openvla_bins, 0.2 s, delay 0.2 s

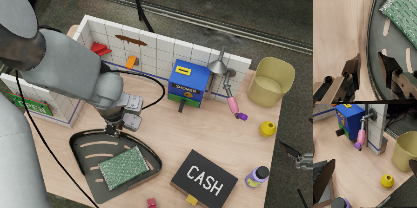R 329 65 790, -51 -42 75, 81 -54 25, 100. L -118 89 1021, -1 43 90, -25 87 -42, 25. Camera 994, 0 -43 -90

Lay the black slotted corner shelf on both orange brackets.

128 128 128 128 128 128 255 128 130 132 128 128 128 62
